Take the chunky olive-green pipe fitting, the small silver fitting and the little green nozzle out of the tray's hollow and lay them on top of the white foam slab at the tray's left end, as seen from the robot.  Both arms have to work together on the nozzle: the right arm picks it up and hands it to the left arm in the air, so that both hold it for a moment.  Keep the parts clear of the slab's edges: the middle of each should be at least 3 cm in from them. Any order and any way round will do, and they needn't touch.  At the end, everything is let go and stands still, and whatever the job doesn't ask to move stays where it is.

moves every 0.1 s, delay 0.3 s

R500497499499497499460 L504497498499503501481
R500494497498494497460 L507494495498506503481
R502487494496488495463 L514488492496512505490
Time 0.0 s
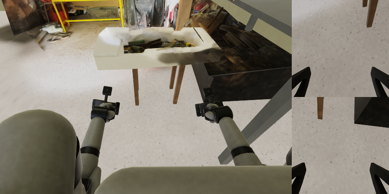C547 R584657381514568572597477503089e574603265 L444655382487565575598520500089e455603264

R501483491494483493484 L518487487494516507500
R505478490493479491500 L521483484493520509500
R506476489492477490500 L522480484492522510500
R507475488492477489500 L522477485492522510500
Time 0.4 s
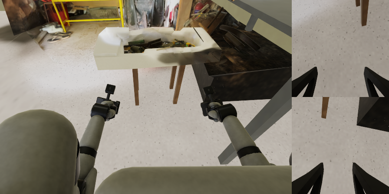C547 R584653380508569572595474515038e580600263 L450651381493567574596524487069e450601263

R507475488492478489500 L521473487494522511500
R507476488492477489500 L522474487494522511500
R507476488492477489500 L521476486493522511500
R507475489493477489500 L520474487493522510500
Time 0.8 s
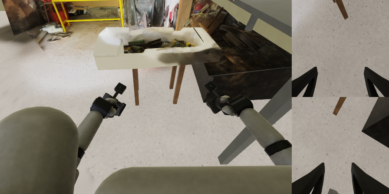C547 R585643376494576565582466547037e597590262 L461643374506575566584532455069e438594263

R506474489493477490500 L521472488494522510500
R506475488492477490500 L520472489494522511500
R507476488492477490500 L522473489494522510500
R506475488493477490500 L521471490494522510500
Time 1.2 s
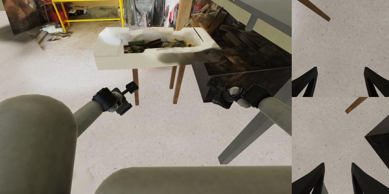C547 R586632372485583553557463573037e610573263 L473634367516583553559535428069e427580269

R507475488493478490500 L522471490494522510500
R505476488492477490500 L524470490495522510500
R506476488492477490500 L524470490495522509500
R508477488492478490500 L524472490494522509500
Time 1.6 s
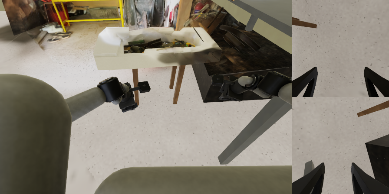C547 R588621368481590539525466591037e617557264 L483625360519591537528531409069e423564277

R508477488492479490500 L525472491494522509500
R507477488492479490500 L528473490494523509500
R506477489493478490500 L528473489495522509500
R507479490494480491500 L526476489495520508500
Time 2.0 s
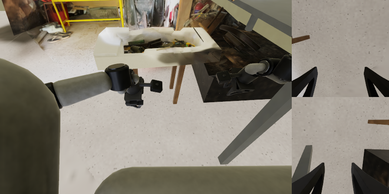C547 R589611364483596523488475596037e619547265 L493615354516596522494523403069e425549284

R506480492494483493500 L523478490495519507500
R505483493494485494500 L519482492495516506500
R503484495496486494500 L517485492496514506500
R503487496497489495500 L514489493497512505500
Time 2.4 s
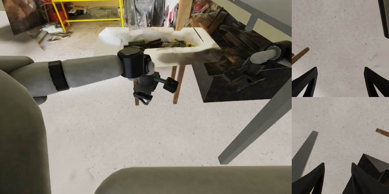C547 R591601359491599509457488590037e619542267 L503605349509599509462512408069e430539291

R503489497497492496500e497486505 L513491494497510504500
R503493498498494497500e497484504 L508493497498507503500e510485505
R501494498499495498500 L507495497499505502500e509483504
R501497499 L504496500
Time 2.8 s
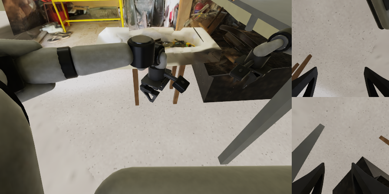C547 R592595357498600502441497581037e618540269 L509599346502600502445503417069e435534294

R500502498 L504498502
R500504497 L502501500
R500505497 L502501500
R500505497 L502501500
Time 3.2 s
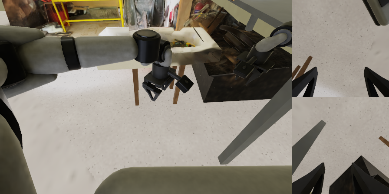C547 R593592357500600502437498577037e617536270 L511597345499600500440499420069e437530295

R500504497 L502501500
R500503497
R500502498
R499502499
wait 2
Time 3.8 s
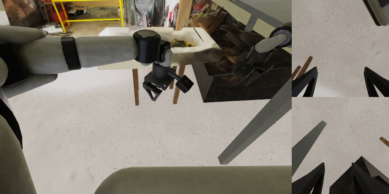C547 R593593357500600501437499577037e617536270 L511597345499600500440500420069e437530295

hold
B505502501
B509503501
B514504500
B517505500
B518506500
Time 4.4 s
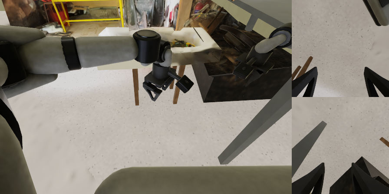C547 R593593357500600501437499577037e617536270 L511597345500600500440500420069e437530296

B518506500
B518506500
B518506500
B518506500
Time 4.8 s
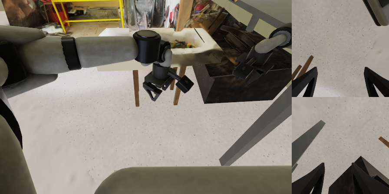C546 R589593358500600501436499577037e614536271 L508598346500600500440500420069e434531296

B518507500
B518507500
B518506500
B519506500
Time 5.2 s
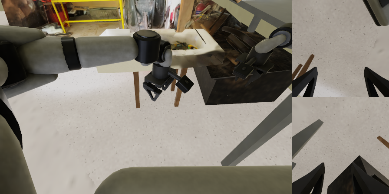C546 R593592359500600501436499577037e617535272 L511597347500600500440500420069e438529297

B519506500
B518506500
B518506500
B518506500
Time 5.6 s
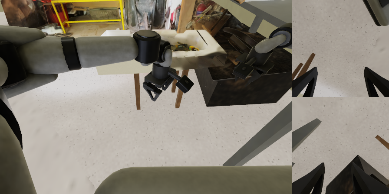C546 R592595358500600501436499577037e617538272 L511600346500600500440500420069e437532296

B518506500
B518506500
B518506500
B518506500
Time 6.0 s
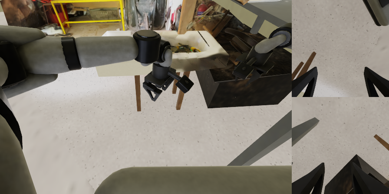C546 R594591360500600501437499578037e618534273 L512596349500600500440500420069e438528299

B518506500
B518507500
B518507500
B518507500
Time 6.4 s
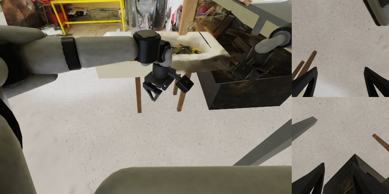C547 R591596356500600501436499577037e616539269 L510601344500600500440500420069e436533295

B518506500
B518506500
B518506500
B519506500
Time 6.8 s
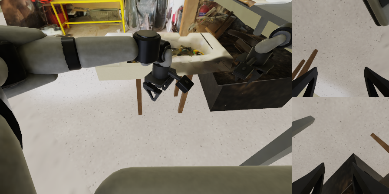C546 R591596362500600501436499577037e616539276 L510600350500600500441500419069e436533300

B519506500
B519506500
B518506500
B518506500
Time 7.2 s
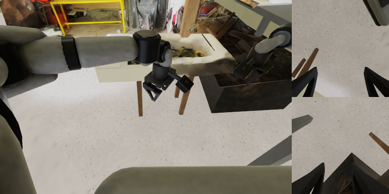C546 R594594359500600501436499577037e619537273 L512598347500600500441500420069e439531297

B518506500
B518506500
B518506500
B518506500
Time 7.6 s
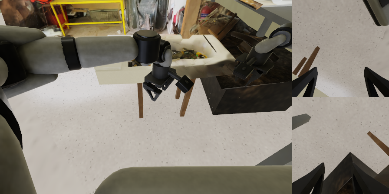C546 R592597355500600501437499578037e616540268 L511602345500600500439500421069e436535296

B518506500
B518506500
B518506500
B518506500
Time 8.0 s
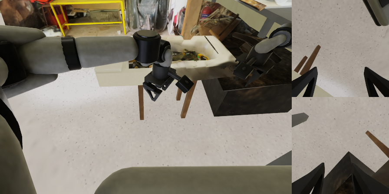C546 R597592355500600501437499578037e621535267 L516596343500600500439500420069e441529295

B518506500
B518506500
B518507500
B518507500
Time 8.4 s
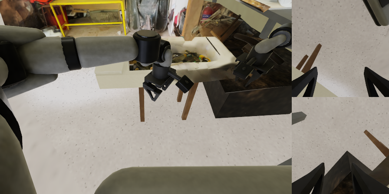C546 R592592359500600501436499577037e617535272 L511596347500600500441500419069e437529297

B518507500
B518506500
B518506500
B518506500
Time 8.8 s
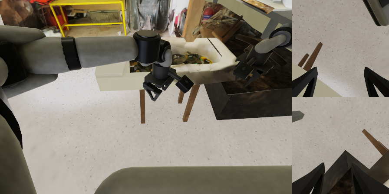C546 R595592358500600501437499577037e619535271 L514597347500600500440500420069e440529297

B518506500
B518506500
B519506500
B519506500
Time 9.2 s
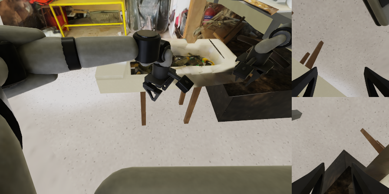C546 R592593361500600501437499577037e617536274 L511598349500600500440500420069e437530300

B519505500
B519505500
B518504500
B518504500
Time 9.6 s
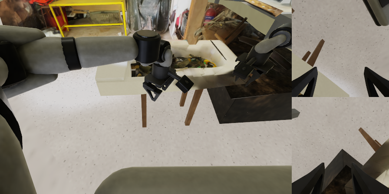C546 R593593358500600501437499578037e617536271 L512598347500600500440500420069e438530298

B518504500
B518504500
B519504500
B519503500
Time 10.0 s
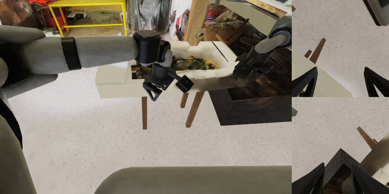C546 R591599358500600501436499577037e616542272 L510603346500600500441500420069e436536296

B519503500
B518503500
B518504500
B518504500
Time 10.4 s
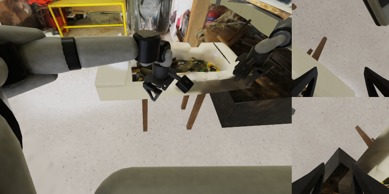C546 R595595360500600501436499577037e620538273 L514599348500600500441500420069e440532298

B518504500
B519504500
B519503500
B519503500
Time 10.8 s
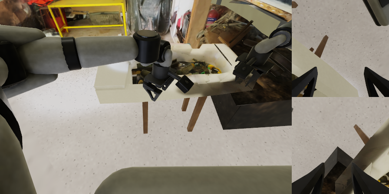C546 R589596357500600501436499577037e614539271 L508600345500600500441500420069e434533295

B519503500
B518504500
B518504500
B518504500
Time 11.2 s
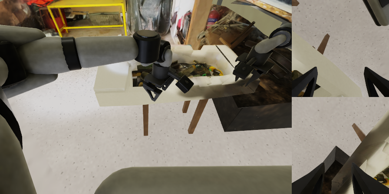C546 R593594360500600501436499577037e617537274 L511598348500600500440500420069e438531299

B518504500
B519503500
B519503500
B519503500
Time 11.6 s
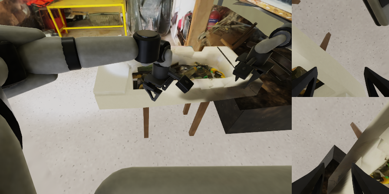C546 R595594359500600501436499577037e619537272 L513598347500600500440500420069e440531297

B519504500
B518504500
B518504500
B518504500
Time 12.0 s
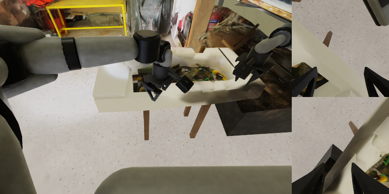C546 R593594359500600501437499578037e617537272 L511599348500600500440500420069e437531299

B518503500
B519503500
B519503500
B519504500
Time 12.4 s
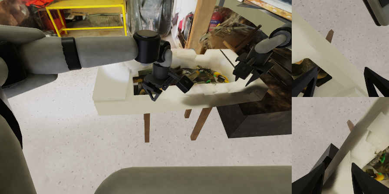C546 R597597358500600501437499578037e621539271 L516601346500600500440500420069e442534297

B519504500
B518504500
B518504500
B518503500
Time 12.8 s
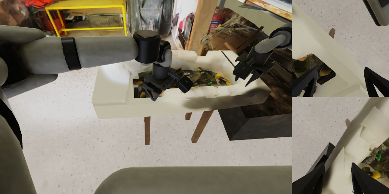C547 R592596360500600501436499577037e618539273 L511601348500600500441500419069e438533297

B518503500
B519503501
B519504500
B519504500
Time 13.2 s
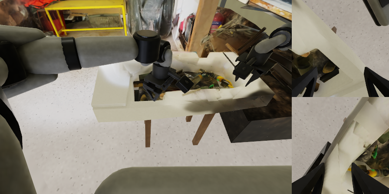C546 R598593360500600501436499577037e623536273 L517597348500600500440500420069e443530299

B519504500
B518504500
B518503500
B518503500
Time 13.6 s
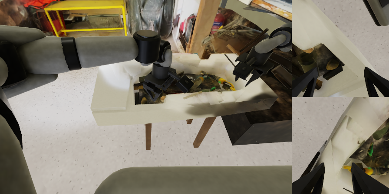C546 R594595359500600501436499577037e619538272 L512599346500600500441500419069e439532296

B518503500
B519504500
B519504500
B519504500
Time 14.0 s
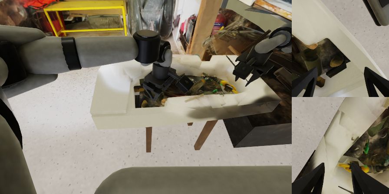C546 R595595361500600501435499576037e621538275 L514600348500600500441500419069e441532297

B519504500
B518503500
B518503500
B518503500
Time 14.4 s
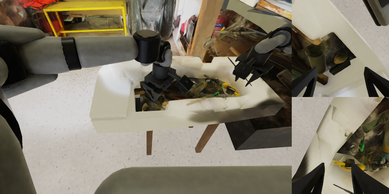C546 R595590363500600501437499577037e619533276 L514595351500600500440500420069e440528301

B518504500
B519504500
B519504500
B519504500
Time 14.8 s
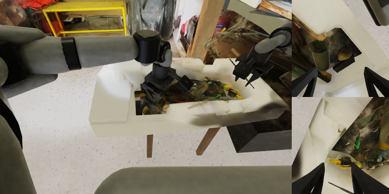C547 R591596359500600501435499576037e617539273 L509600346500600500442500419069e436533295

B519503500
B518503500
B518503500
B518504500
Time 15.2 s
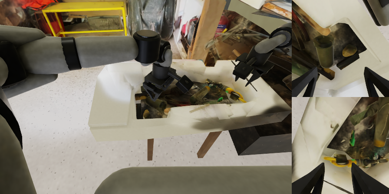C547 R593595355500600501437499578037e617538268 L511599344500600500439500421069e437532295

B518504500
B519504500
B519504500
B514503500
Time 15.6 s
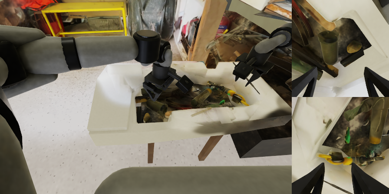C546 R592594362500600501437499578037e616537275 L511598351500600500440500420069e437531302

B509502500
hold
hold
hold
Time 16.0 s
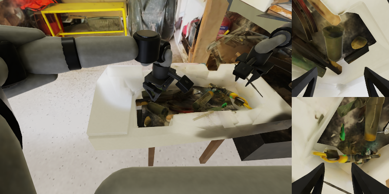C546 R593593357500600501437499577037e617536270 L511598345500600500440500420069e437531296

hold
R500507500 L501505501
R501515501 L501511503
R500532503 L501523507500499500500
R499544504 L502533507499498500500
R497547502e494515508 L503535506e511513507
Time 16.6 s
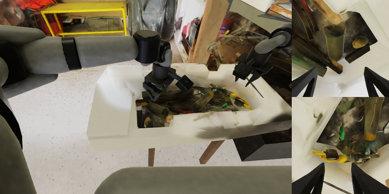C546 R593595356500600501437500577037e617537270 L511598346500600501440500420069e438531296

R497543502e494512508 L504533505499499500500e511512506
R500528506 L504529503
R499518508 L504527501
R498515504 L502526498
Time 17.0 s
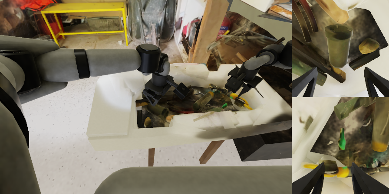C546 R593612357500600499437501578037e615544272 L511610349499600500442499418069e440536298

R499513502 L501524498
R500505503 L502520499
R500501503 L502518498
R500499502 L502514499
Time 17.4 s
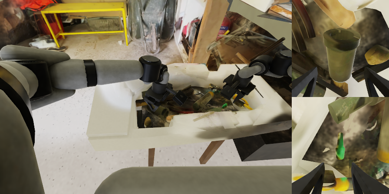C546 R593620358500600499437501577037e614548274 L512620350499600500443499418069e443541299

R501499502e500494501 L501512499
R501499502e500493502 L501509499
R501497503 L502507498
R501497502 L502504499
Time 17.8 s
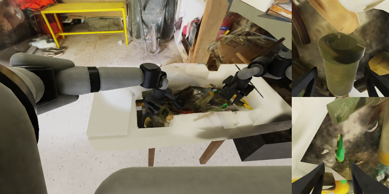C546 R593622358500600499437500577037e613549274 L512626350499600500443499418069e444545299

L502502499
L501502500
L501502500
L501502499
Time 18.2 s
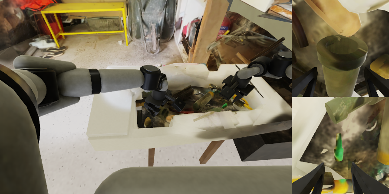C546 R593621359500600500437500577037e613548275 L512628350499600499443499418069e444546299

R500502499
hold
hold
hold
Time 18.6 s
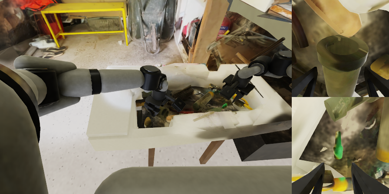C546 R593621359500600501437500577037e613547275 L512628350499600500443499418069e444546299

hold
L500500500500500500494
L500500500500500500494
L500500500500500500489
L500500500500500500489
L500500500500500500489
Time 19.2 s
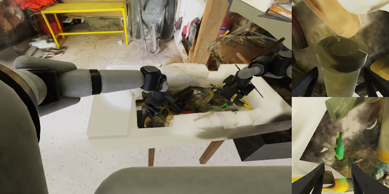C546 R593621359500600500437500578037e613547275 L512629349499600500443499418065e444546299

L500500500500500500489
L500500500500500500489
L500500500500500500494
L501500500500500500494
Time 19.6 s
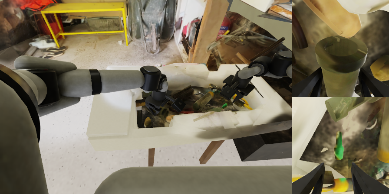C546 R593621359500600500437500578037e613547275 L512629349499600500443499418052e444546299

L500500500500500500494
L500500500500500500505
hold
hold
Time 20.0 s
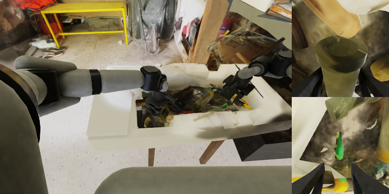C546 R593621359500600500437500578037e613547275 L512629349499600500443499418051e444546299

R500505500 L498485501
R499510501 L496470501
R499516501 L495460502
R498521499499498500500 L495458505
R499521498 L493451505
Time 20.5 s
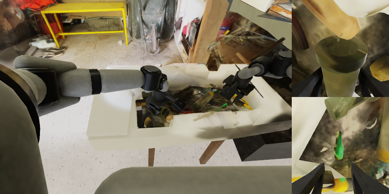C546 R593622359500600501437499578037e613548275 L512626349500600499442499419051e444545299

R498518499 L491443505
R498514500 L476450517501491500500
R499512500 L463463525501484501500
R499509500 L452484528499477501500
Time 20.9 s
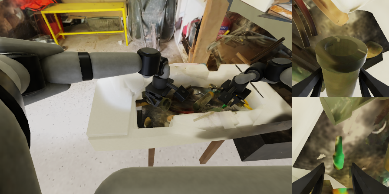C546 R593629359501600500436500577037e612551276 L512609349500600499441499419051e441536298

R499506500 L450495530499474501500
R499503501 L452498530499474501500e498492497
L454500528498474500500e501493500
L456496531501475500500
